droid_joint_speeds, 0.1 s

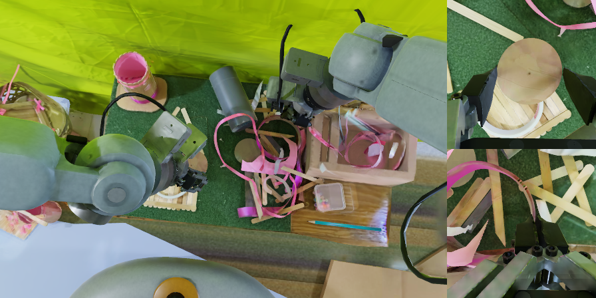R joints 49 60 -120 83 67 -15 -35, 508 -189 30, 2 23 -97, 99 -12 0, 2. L joints -35 -62 90 -114 -135 21 -48, 381 -8 54, 21 -20 -96, -59 -81 4, 62. Camera 272 -83 757, 20 2 -98, 10 -100 0

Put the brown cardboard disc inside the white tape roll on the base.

[0.00, 0.00, -0.01, 0.00, 0.00, 0.00, -0.02, 1.00, -0.01, 0.16, 0.07, -0.15, 0.14, -0.03, 0.03, 0.45]
